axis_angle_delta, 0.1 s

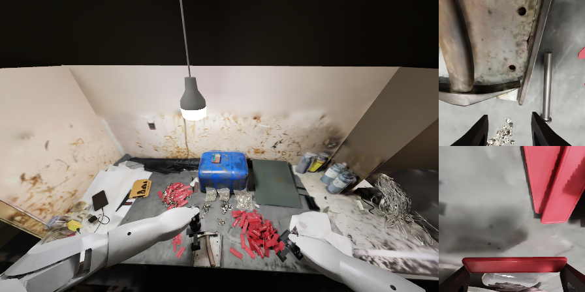R 401 -367 52, 20 -35 -91, 86 51 0, 74. L 444 187 96, -3 -1 -100, -16 99 0, 36. Base. Camera 153 61 940, 81 0 -58, 0 -100 0

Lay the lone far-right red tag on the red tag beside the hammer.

right position: -1.6 0.2 1.8; rotation: -0.35 0.35 0.87 0.9; gripper: 6.8
left position: 1.1 2.3 -0.1; rotation: 0.00 -0.61 0.79 0.8
base: 0.0 0.0 0.0
